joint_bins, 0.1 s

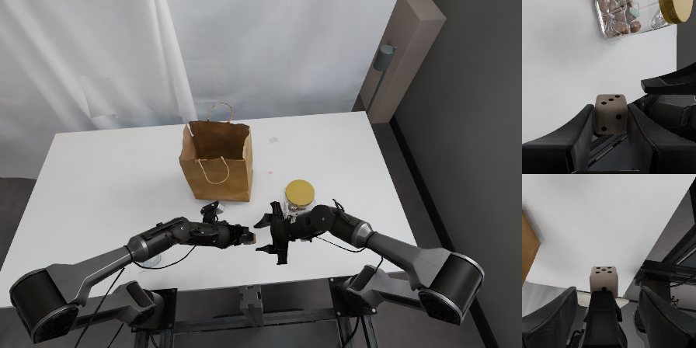R joints 25 70 -35 52 36 89, 143 -32 175, 9 70 -71, -99 -3 -15, 56. L joints -39 75 -35 -57 28 2, 150 13 161, 13 -70 -71, -10 -72 69, 29. Camera -110 -29 923, 52 -2 -85, -6 -100 -2

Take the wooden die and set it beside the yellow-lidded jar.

130 131 128 131 125 125 141 128 128 128 128 127 128 0
